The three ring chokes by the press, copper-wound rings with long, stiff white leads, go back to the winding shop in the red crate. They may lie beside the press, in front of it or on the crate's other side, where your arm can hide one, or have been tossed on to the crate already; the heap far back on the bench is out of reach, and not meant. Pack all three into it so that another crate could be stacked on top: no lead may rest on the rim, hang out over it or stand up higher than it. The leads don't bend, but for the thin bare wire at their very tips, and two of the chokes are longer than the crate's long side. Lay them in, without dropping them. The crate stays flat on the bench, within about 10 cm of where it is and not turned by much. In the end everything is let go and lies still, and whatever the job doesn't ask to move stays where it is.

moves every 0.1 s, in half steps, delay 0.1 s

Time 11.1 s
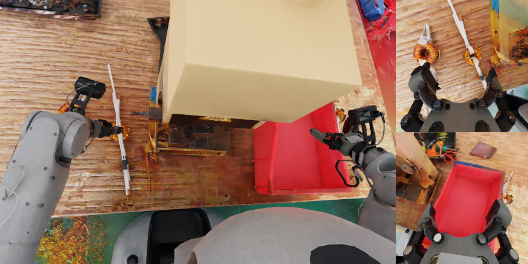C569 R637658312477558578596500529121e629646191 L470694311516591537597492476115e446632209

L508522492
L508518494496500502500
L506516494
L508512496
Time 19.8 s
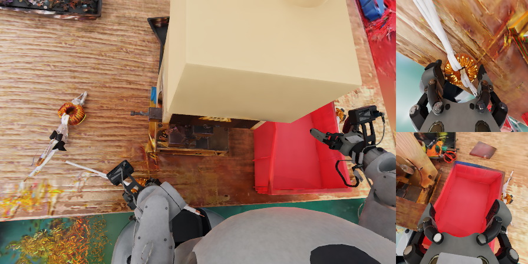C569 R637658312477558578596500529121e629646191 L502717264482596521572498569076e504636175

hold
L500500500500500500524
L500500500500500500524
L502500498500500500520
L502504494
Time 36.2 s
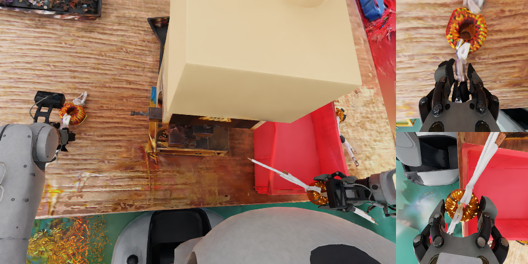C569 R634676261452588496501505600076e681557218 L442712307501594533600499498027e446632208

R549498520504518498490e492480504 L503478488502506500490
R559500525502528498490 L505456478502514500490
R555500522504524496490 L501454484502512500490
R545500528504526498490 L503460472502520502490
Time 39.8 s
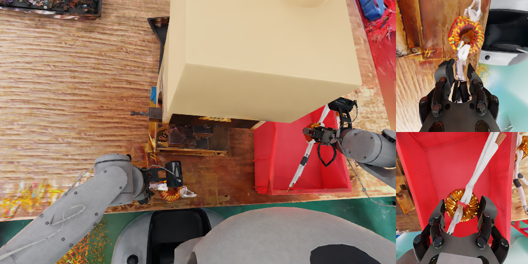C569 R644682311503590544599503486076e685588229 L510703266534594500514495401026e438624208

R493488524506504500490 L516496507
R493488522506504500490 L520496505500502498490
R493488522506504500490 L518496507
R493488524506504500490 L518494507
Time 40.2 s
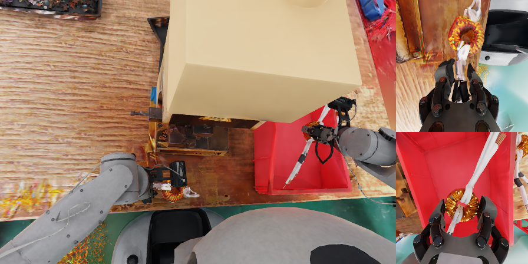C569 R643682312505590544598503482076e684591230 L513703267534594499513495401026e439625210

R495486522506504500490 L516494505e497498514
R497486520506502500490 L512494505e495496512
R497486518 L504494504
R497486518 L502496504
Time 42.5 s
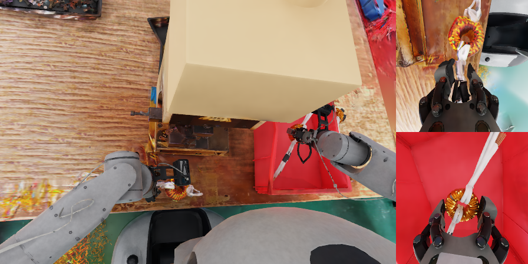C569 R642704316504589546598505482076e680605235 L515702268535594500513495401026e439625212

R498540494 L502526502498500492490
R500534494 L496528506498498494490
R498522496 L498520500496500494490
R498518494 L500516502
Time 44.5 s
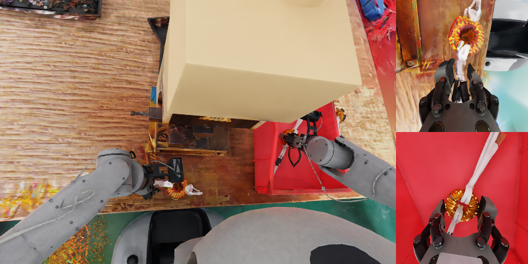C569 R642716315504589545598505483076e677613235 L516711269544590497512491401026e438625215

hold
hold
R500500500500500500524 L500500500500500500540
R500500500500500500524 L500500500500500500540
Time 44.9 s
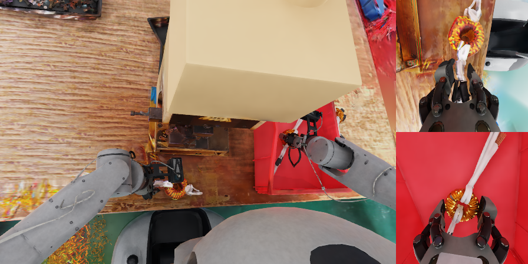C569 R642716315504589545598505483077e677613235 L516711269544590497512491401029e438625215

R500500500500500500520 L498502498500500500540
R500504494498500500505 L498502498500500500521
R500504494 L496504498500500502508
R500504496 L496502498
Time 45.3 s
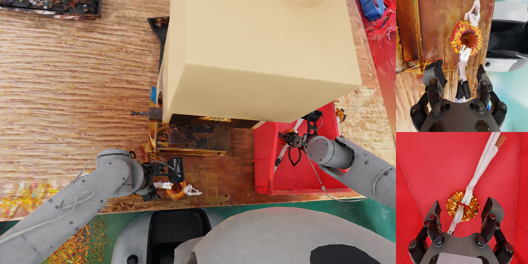C569 R642715315504589546598505483098e677613235 L516710269545589497512491401073e438625215

hold
hold
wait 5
R502468500 L496472500
R504438500 L490446500500498500500
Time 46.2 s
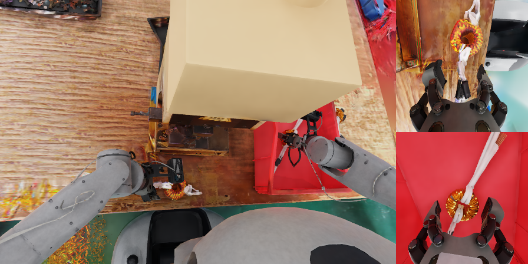C569 R642715314504589545598505483099e677612235 L515710269544590497512491401074e437623215

R516406511504496498500 L474424501502494496500
R523392513504494498500 L458416498502492496500
R535404518506494496500 L446436500502492498500
R541424520506492496500 L444456500502490496500
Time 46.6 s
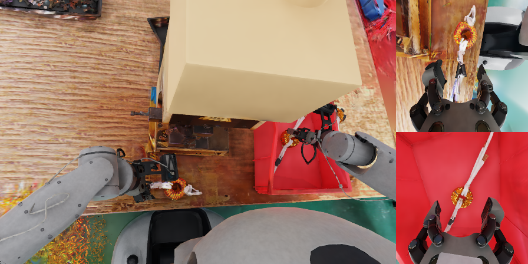C569 R643700315502589545599505485099e681603233 L510697269546589500516492402074e431614213

R541436516504492496500 L442466497502488496500
R530456511 L462480496502494500500
R535466516504494498500 L460486496502494500500
R547464518502490498500 L450480502502488494500
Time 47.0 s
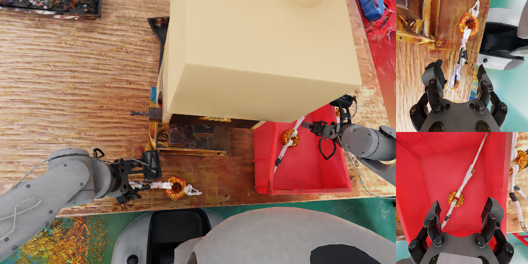C569 R651687319501588548600504491099e684592230 L500689269548588506523494403074e423596212

R569456527504492496500 L432480503502488498500
R547470520504494496500 L454492498500494500500
R549482520502494496500 L454494500500492500500
R555484524502490498500 L446488506502486496500
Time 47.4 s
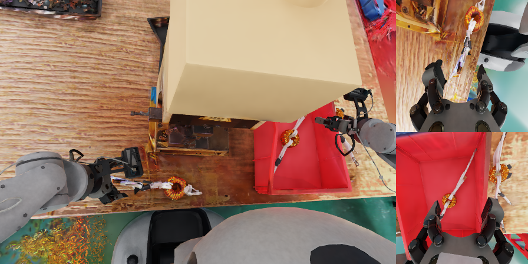C569 R660681322499587549600503497099e685587228 L490685270550586511529495404074e421579214

R577480531506492496500 L428490505500486498500
R551486520504496496500 L452496500498492500500
R551494518502494496500 L452496506500490500500
R557500525502488498500 L445490512502486496500
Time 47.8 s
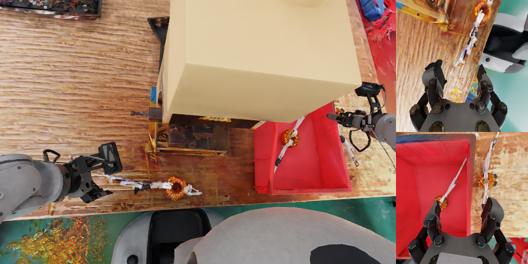C569 R670679327497586551600502504099e685586228 L479683272550585516537496407074e422567218

R573502531504492496500 L427492513504486500500
R543502522 L456496508502490500500
R541510520502496500500 L456496508500490500500
R549518524502490500500 L445490516502486496500
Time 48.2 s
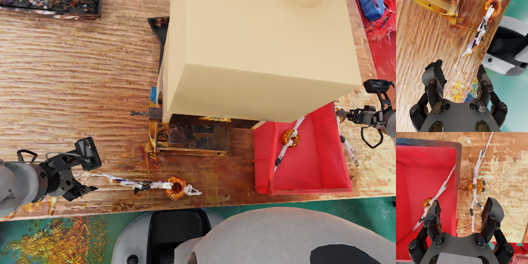C569 R681680332495585552600500510099e685589229 L469681274550584522544497410074e423560219

R561520525502494498500 L435492517504486498500
R541514520502496500500 L454496510502490500500
R529514515502496500500 L464498508500492500500
R525516515 L468496509502492498500
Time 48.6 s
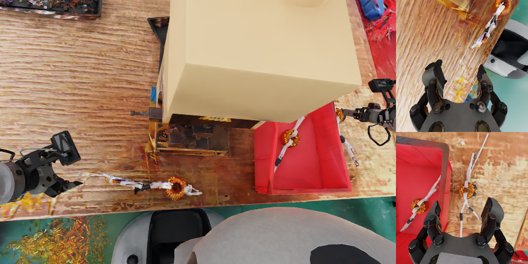C569 R691684335492585553599500515099e683595232 L459680276549583527551498414074e424557220

R523516513502498500500e490534510 L470496509502492498500
R518512511e492532508 L476498507500494498500
R514516505500498502500 L480498507502494498500
R510514502 L484498505
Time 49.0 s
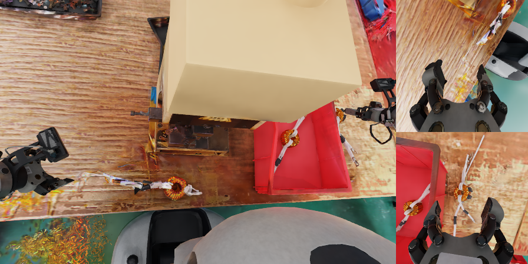C569 R695686338491584553599499517099e682600234 L454679278549582530554498416074e424557219

R510506506 L488498503
R508504506 L488498505500496500500
R508504506502498500500 L488498505
R508506504 L488498503
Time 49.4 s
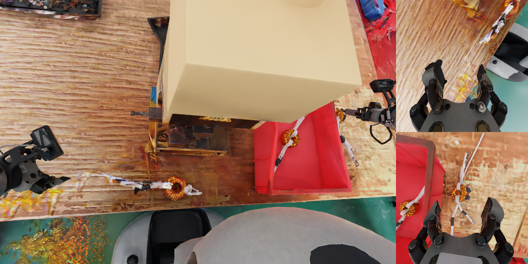C569 R697688338491584553598500518099e681603236 L452679279549581532556499417074e424557219

R508504504 L490498504500496498500
R502502502 L494500502
hold
hold
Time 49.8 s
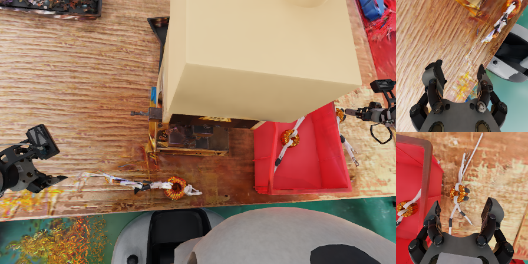C569 R698689339490584553598500518099e680604237 L450678279548581532557499418074e424557219

hold
R496528502498498500500
R494556504494498500500
R488572505492498500500
R488570507
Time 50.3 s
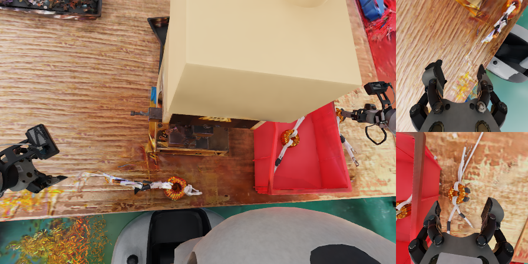C569 R698696339491586551598499520099e678608240 L450678279548581533558498418074e424557219

R488562507496500502500
R490554502
R490540504
R494534502
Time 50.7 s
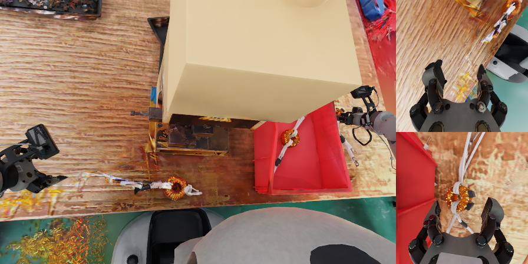C569 R696708340490587549598500520099e672615246 L450678279549581533558498418074e424557219

R496528502
R496516502
R496512500
R498512500
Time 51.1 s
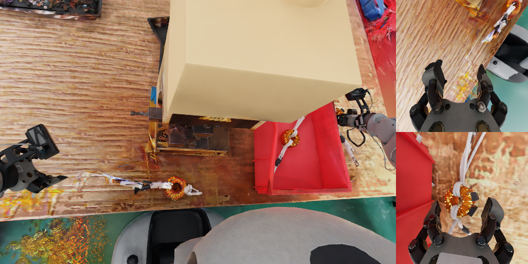C569 R696713340490587549598500520099e669618249 L450678279549581533558498418074e424557219

R498514500
R496512502
R496512500
R498512500
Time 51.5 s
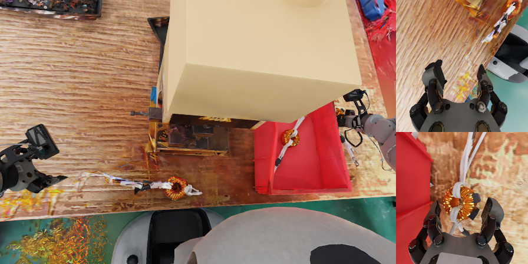C569 R695715340490587549598500520099e668619250 L450678279549581533558498418074e424557219

R500512500
R498506502
hold
hold
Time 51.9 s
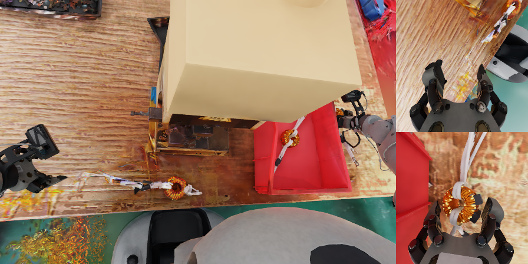C569 R695717340490587549598500520099e666620251 L450678279549581533558498418074e424557219

hold
R500498500500500500460
R500498500500500500460
R502500500500500500460
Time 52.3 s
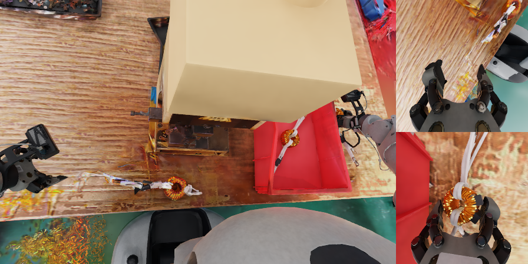C569 R695717340490587549598500520082e666620251 L450678279549581533558498418074e424557219

R502500498500500500460
R504500498500500500460
R502500498500500500460
hold
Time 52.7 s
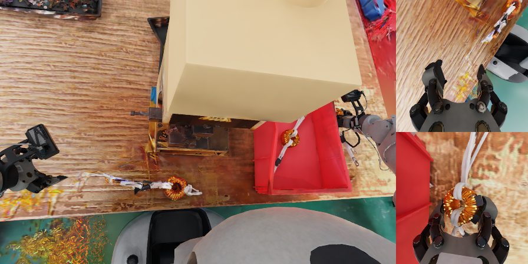C569 R694717340490587549598500520077e666620251 L450678279549581533558498418074e424557219

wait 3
R506470496
R508440494
R510402502504502500490
R506384502504504500490
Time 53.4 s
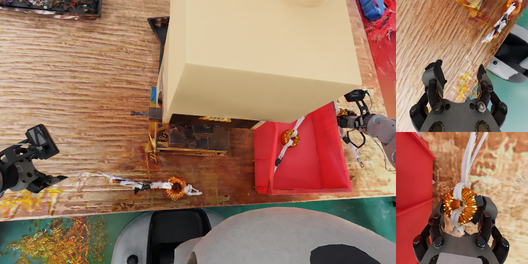C569 R695711338490588547598501519077e671616246 L450678279549581533558498418074e424557219

R494380498506506498490
R484380495506508496490
R456394488504512496490
R437404487504516496490
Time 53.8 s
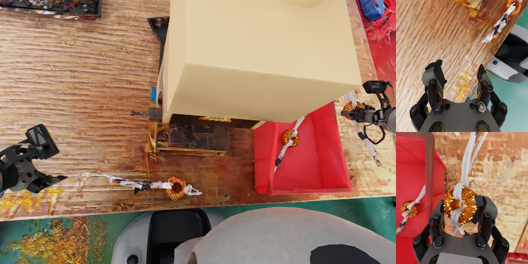C569 R693689336495587549599499511077e681602235 L450678279549581533558498418074e424557219

R425434487502512496490
R428456489504510496490
R428466491504512498490
R454476496502506498490
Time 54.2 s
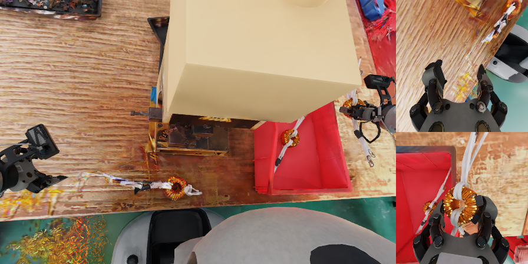C569 R680678332504587550600497499077e684591230 L450678279549581533558498418074e424557219

R452484496504506500490
R444486494506512498490
R422488489506510500490
R446492496
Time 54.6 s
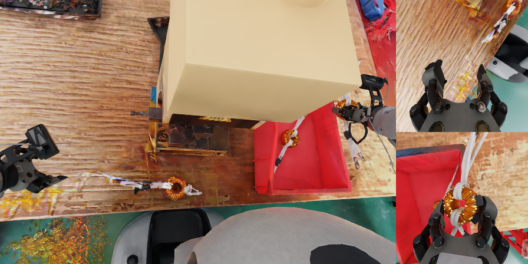C569 R670676329509586550599495490077e685590229 L450678279549581533558498418074e424557219

R448496494504504502490
R441498487506510500490
R419502482506508502490
R444502492e494532502
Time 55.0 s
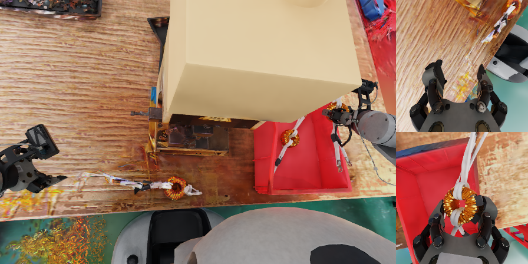C569 R662676326513585551599495484077e684591230 L450678279549581533558498418074e424557219

R448502494506502502490e494536500
R443504487508508502490
R427510481506506504490
R446504490506504502490
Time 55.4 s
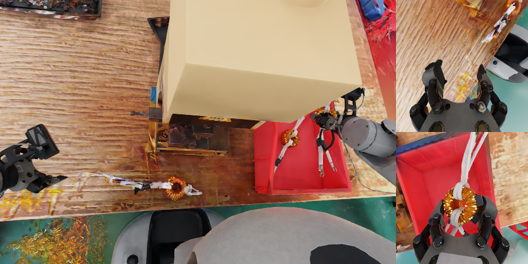C569 R649678322516584552597496478077e683598230 L450678279549581533558498418074e424557219

R458502496506502502490
R464502496506502502490
R464502494506502502490
R470498497506504502490
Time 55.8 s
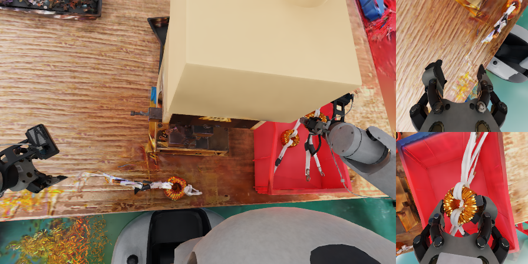C569 R643680319516584553597497476077e681604230 L450678279549581533558498418074e424557219

R474500497504506502490e456602454
R474504495504506506490e463570466
R478500499504504504490
R484494501
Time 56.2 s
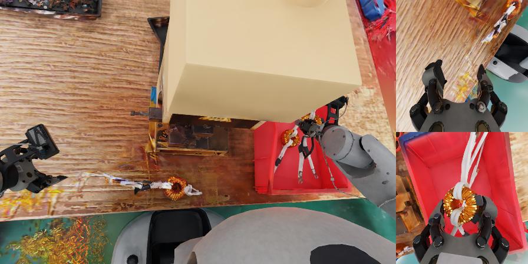C569 R638682317517583553596497473077e675620222 L450678279549581533558498418074e424557219

R484492503506500502490
R484492503506500502490
R488492505e481528487
R492492508e484522491
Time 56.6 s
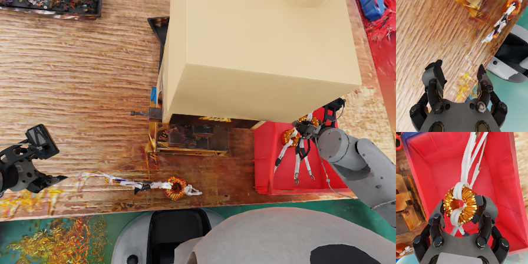C569 R636682316517583554596498473077e672623221 L450678279549581533558498418074e424557219

R494490508
R498490508
R498490508
R498490508
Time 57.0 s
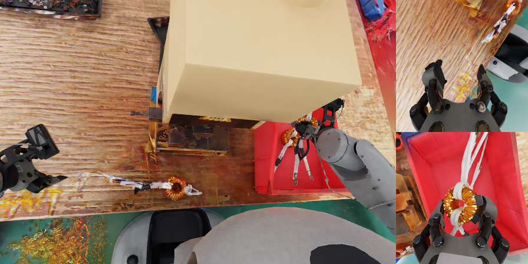C569 R636682316517582554596498472077e671626220 L450678279549581533558498418074e424557219

R498492506
R500494504
R500496504
hold
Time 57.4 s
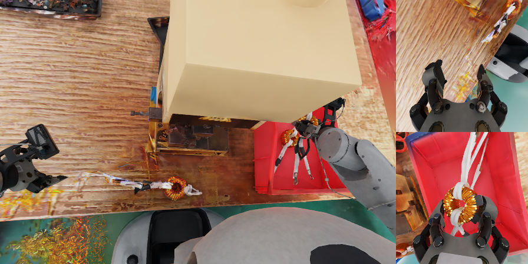C569 R635681317517582555596499473077e670626220 L450678279549581533558498418074e424557219

hold
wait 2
R498528502504502496490
R498556504506504492490
R496580494e445558468
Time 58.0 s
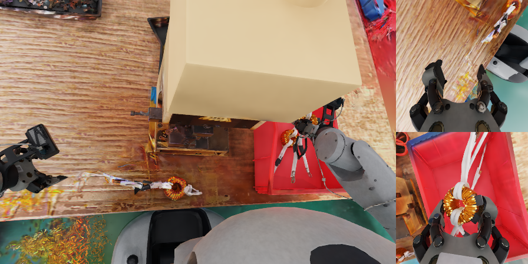C569 R636684318519579558596497472077e668628219 L450678279549581533558498418074e424557219

R496576494500502500490e440558461
R498566492
R496554492
R498542496e459528478
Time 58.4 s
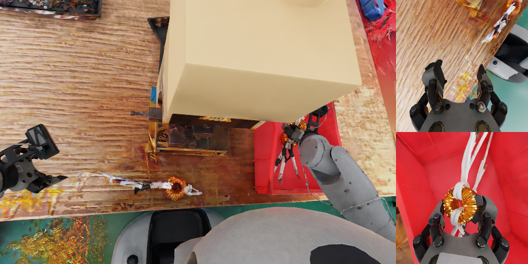C569 R635696318521578559596497471077e660636214 L450678279549581533558498418074e424557219

R496536494500500500490e457530476
R498528492
R498522492
R498516496
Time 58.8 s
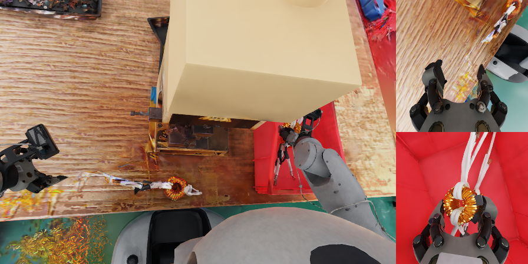C569 R635703318521578559596497471077e653641210 L450678279549581533558498418074e424557219

R498516496e470516489
R496516496498500502490e467518487
R496516492
R496516494
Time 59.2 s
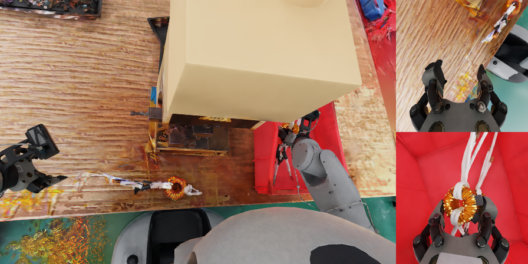C569 R634706317520578559596497471077e649643209 L450678279549581533558498418074e424557219

R498514496498502500490
R498508496e484508495
Re486506495
R498502498
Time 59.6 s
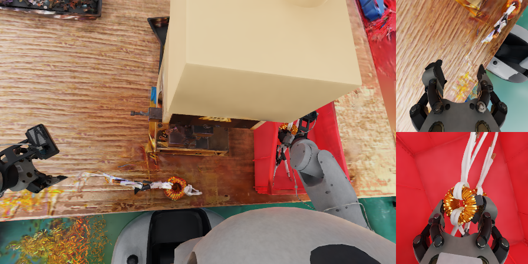C569 R634707317521579558595497470077e647644208 L450678279549581533558498418074e424557219

R500502496
hold
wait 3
R500502498500500500522
R500502500500500500522
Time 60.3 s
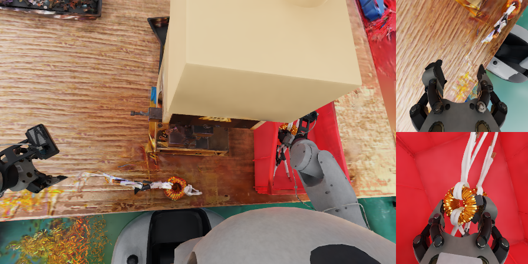C569 R634707317521579558595497470077e646645208 L450678279549581533558498418074e424557219

R500502498498500500518
R498504496
hold
hold
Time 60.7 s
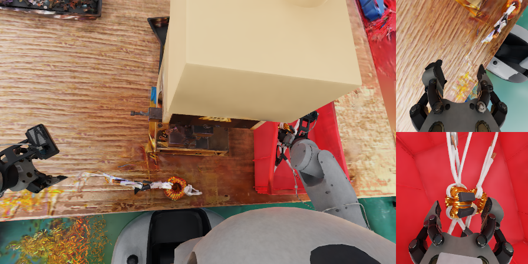C569 R634707317521579558595497470098e647644208 L450678279549581533558498418074e424557219

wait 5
R500470500500498500500
R498438498502496500500
R496406494506484500500
R491398482506472500500e542464466
R489414473506466500500e538460456
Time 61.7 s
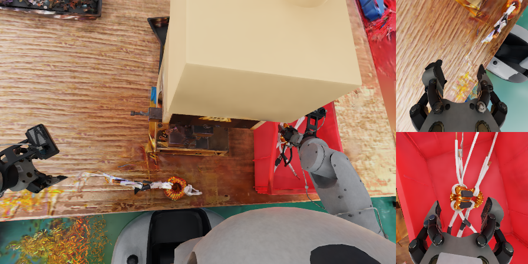C569 R633694316515578560598498478098e652640206 L450678279549581533558498418074e424557219

R487434469504464502500
R487452467502462500500
R487460467504462500500
R484472463502464500500
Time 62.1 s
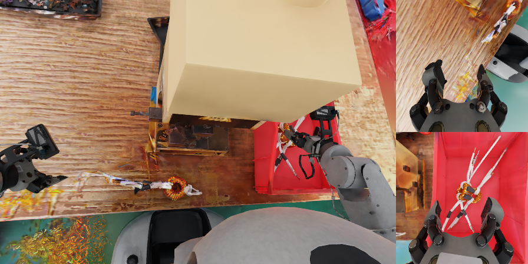C569 R629681310497576565600500506098e660631197 L450678279549581533558498418074e424557219

R482476463502464500500
R476480463502462502500
R476482463500462500500
R474488461498464500500
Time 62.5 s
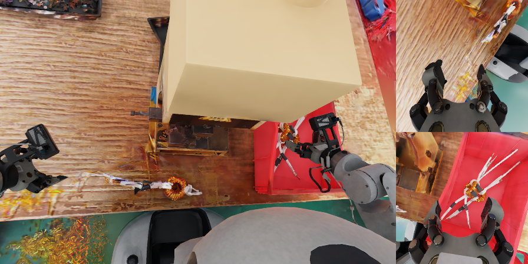C569 R625676305480575563595500530098e665623191 L450678279549581533558498418074e424557219

R470488463500462500500
R464494460500462500500
R458498458500462500500e508480494
R450502456500462500500e508484498
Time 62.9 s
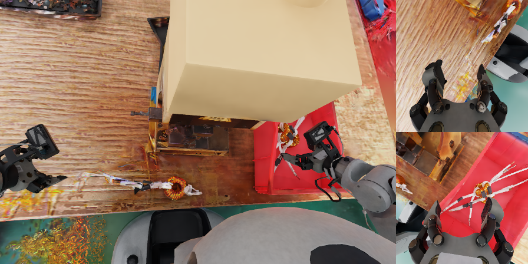C569 R618674297463575555583500555098e668616189 L450678279549581533558498418074e424557219

R448504458500464500500
R442508455500464502500
R442510455500466502500
R457508466500476502500
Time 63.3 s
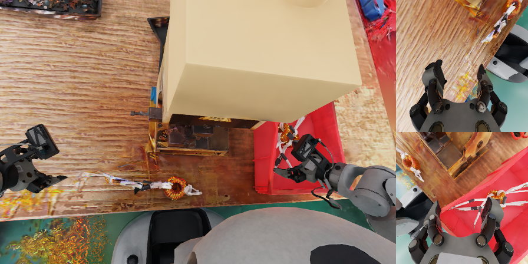C569 R605675287448575542563500577098e671613191 L450678279549581533558498418074e424557219

R453508470500478502500
R443512465500474500500
R441510465500472502500
R439510469500476502500
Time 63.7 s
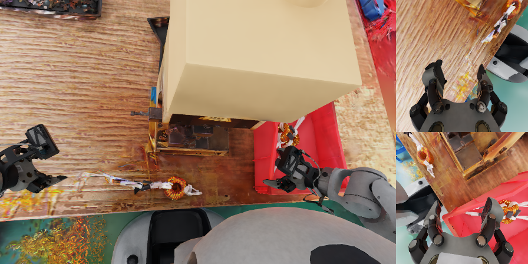C569 R595678281441574532549501587098e673613195 L450678279549581533558498418074e424557219

R437514471500478500500e497528530
R433514469500476502500e489536528
R455506482502484504500
R455506486500488500500
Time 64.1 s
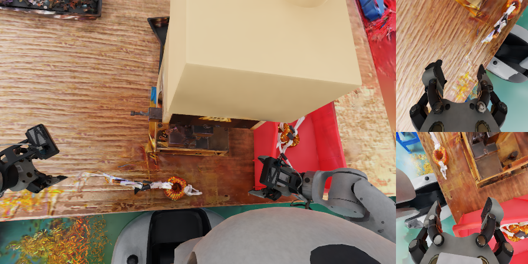C569 R583681274437574522534501594098e672618201 L450678279549581533558498418074e424557219

R439510481500486498500
R425508483500482502500
R448502490500488504500
R450502496500492502500
